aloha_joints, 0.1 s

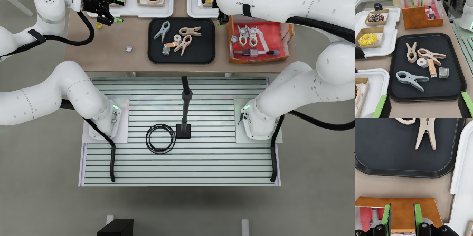R joints 47 -22 -14 -140 -4 118 -55, 350 -177 161, -5 0 -100, 100 3 -5, 33. L joints -54 -58 59 -157 -21 127 96, 352 251 216, -2 -90 -44, -100 2 0, 88. Camera -315 8 1108, 22 1 -98, 1 -100 -1
[-0.950, -1.014, 1.029, -2.747, -0.361, 2.224, 1.680, 1.00, 0.820, -0.385, -0.238, -2.445, -0.066, 2.051, -0.961, 0.37]

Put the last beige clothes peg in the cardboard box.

[-0.950, -1.014, 1.029, -2.747, -0.361, 2.224, 1.680, 1.00, 0.846, -0.296, -0.222, -2.380, -0.040, 2.089, -0.937, 0.38]
